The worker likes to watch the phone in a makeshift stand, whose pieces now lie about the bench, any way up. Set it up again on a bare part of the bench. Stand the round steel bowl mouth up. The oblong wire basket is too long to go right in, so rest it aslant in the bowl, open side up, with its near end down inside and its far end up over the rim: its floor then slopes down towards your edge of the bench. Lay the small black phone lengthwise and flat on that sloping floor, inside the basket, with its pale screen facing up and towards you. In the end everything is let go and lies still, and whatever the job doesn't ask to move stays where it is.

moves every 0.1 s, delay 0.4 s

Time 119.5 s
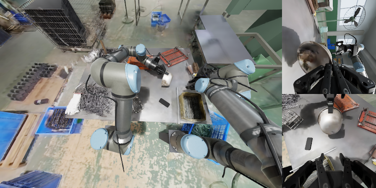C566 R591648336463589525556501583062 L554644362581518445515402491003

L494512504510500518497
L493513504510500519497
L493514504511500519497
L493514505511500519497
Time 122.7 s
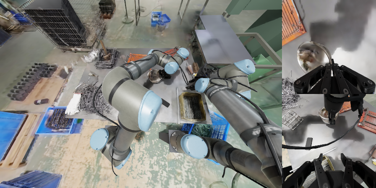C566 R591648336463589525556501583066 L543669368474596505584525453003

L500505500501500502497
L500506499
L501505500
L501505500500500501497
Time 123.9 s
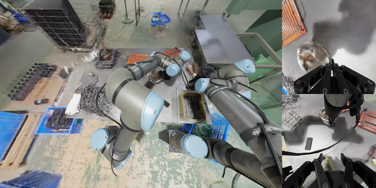C566 R591648336463589525556501583066 L543672368469595508583531454003

L500502499
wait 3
L501505500
L501509500
L500512500
L500511500
L500509500
L500507500
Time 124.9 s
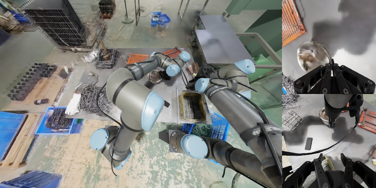C566 R591648336463589525556501583066 L543673368469595508583531453003

L499506500
L500506500
L500504500500500500529
L500502500500500500529
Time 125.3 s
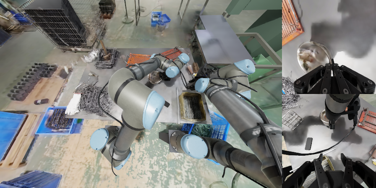C566 R591648336463589525556501583066 L543677368469595508583531453003

L499500500500500500529
L500500500500500500517
hold
hold
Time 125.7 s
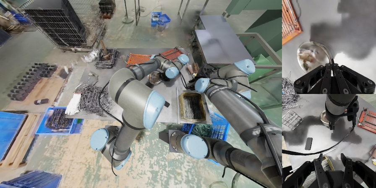C566 R591648336463589525556501583066 L543678368469595508583531453009

hold
hold
hold
hold
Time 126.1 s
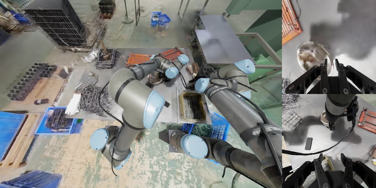C566 R591648336463589525556501583066 L543678368469595508583531453032

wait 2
L501494500
L501488500
L502483499
L503482499
L503482499
L503482499
L502482499
L502485499
L502485499500500500508
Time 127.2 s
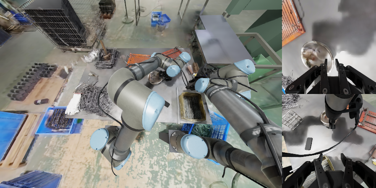C566 R591648336463589525556501583066 L544673368469595507583531453032

L503484499500500500508
L503482499500500500508
L503482499
L503482499
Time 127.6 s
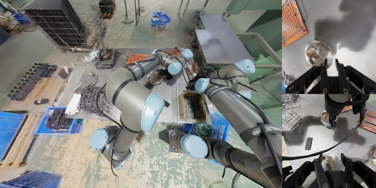C566 R591648336463589525556501583066 L545668368469595507583531453032

L503482499
L502482499
L502485499
L501491500
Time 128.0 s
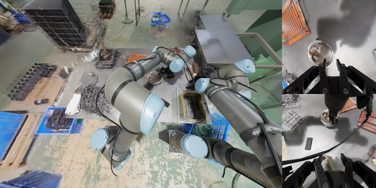C566 R591648336463589525556501583066 L546662368469595507583531453041

L501497500
hold
hold
L493502493498502501500
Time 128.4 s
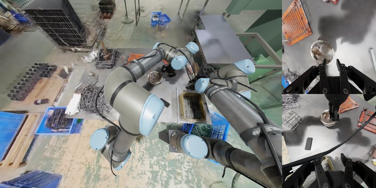C566 R591648336463589525556501583066 L547657368469595507583531453041

L474508477491507506500
L447516455482514512500
L424520435474520517500
L411519421468523517500
L407514414465523516500
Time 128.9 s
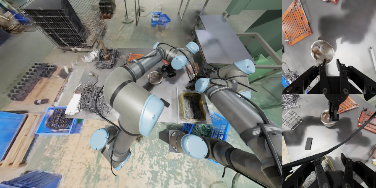C566 R591648336463589525556501583066 L545657366468594506582531451041

L413508418466520514500
L429503430471516511500
L454500454480510507500
L479499479491505503500
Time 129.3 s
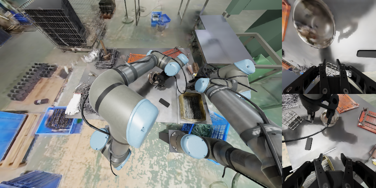C566 R591648336463589525556501583066 L519664342449585486561524424041

L494499496
L499500500
hold
hold
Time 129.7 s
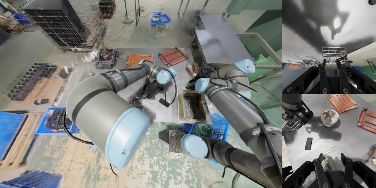C566 R591648336463589525556501583066 L496665319436571470544502410041

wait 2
L500505498500499504511
L499510496501499508511
L499515495502499511511
L499512496502499509500
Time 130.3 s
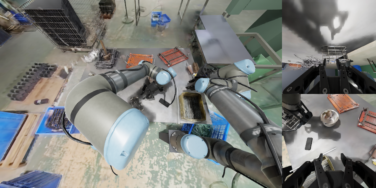C566 R591648336463589525556501583066 L495665318435570470543502410041

L497512497501499506506
L493511496501499505506
L490513495501500504506
L490513494501500505500
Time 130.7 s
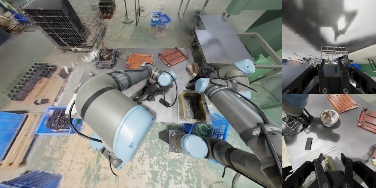C566 R591648336463589525556501583066 L495669317429564471543507410052

L492513495500500504500
L490512495
L489511496
L490508497
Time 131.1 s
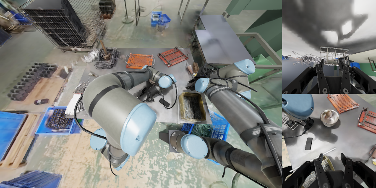C566 R591648336463589525556501583066 L493672315426560471544511411058

L494504498
L496502499
L497501499500500500460
L498500500500500500460
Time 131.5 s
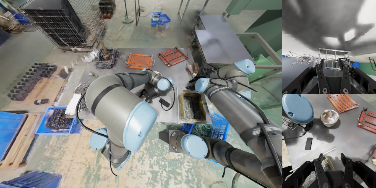C566 R591648336463589525556501583066 L489677313424558471543512411058

L499500500500500500460
L500500501500500500460
L500500501500500500462
L500500501500500500462
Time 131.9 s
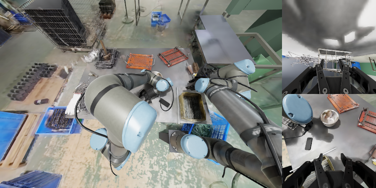C566 R591648336463589525556501583066 L488678313424558471543512411050

L499500500500500500462
hold
hold
hold
